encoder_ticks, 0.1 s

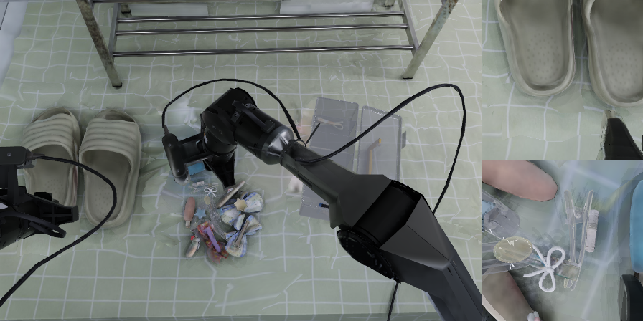R joints 45 143 -128 2 66 -64, 376 102 28, 16 17 -97, 92 32 21, 7. L joints 21 56 -39 -16 48 24, 237 336 168, 51 0 -86, 2 -100 1, 20. Camera 9 49 761, 45 0 -89, -1 -100 0
2563,3672,591,2071,2803,1323,7,2283,2680,1604,1865,2599,2317,20

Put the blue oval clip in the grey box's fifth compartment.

2535,3569,658,2069,2805,1335,3,2283,2680,1604,1865,2599,2317,19
